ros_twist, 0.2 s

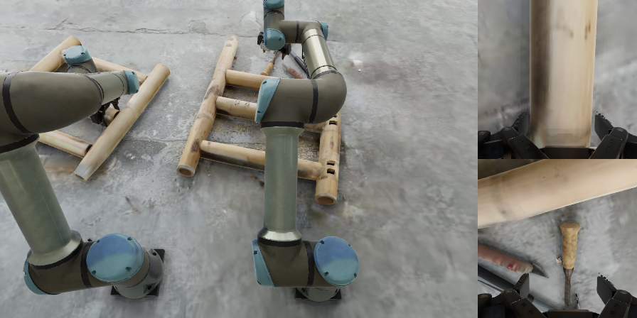R 920 -184 110, 27 -13 -95, 45 89 0, 87. L 598 499 27, 0 0 -100, 94 -35 0, 87. Camera -155 -17 952, 52 -1 -85, 1 -100 2

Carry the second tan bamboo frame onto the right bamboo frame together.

right_twist: {linear: {x: 0.000, y: 0.000, z: 0.000}, angular: {x: 0.00, y: 0.00, z: 0.00}}
right_gripper: {position: 0.088}
left_twist: {linear: {x: 0.000, y: 0.001, z: 0.027}, angular: {x: 0.00, y: 0.00, z: 0.00}}
left_gripper: {position: 0.088}
